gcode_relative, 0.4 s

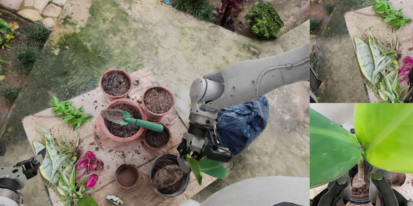R 200 -58 211, -66 58 -48, 51 81 29, 7. L 452 345 229, 79 -23 -58, -27 -96 1, 121. Camera 191 177 890, 32 -33 -89, -47 -87 15

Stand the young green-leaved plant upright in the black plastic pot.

T1 G91 G1 X-0.6 Y0.0 Z-12.2 A0.0 B0.0 C0.0 S3.6
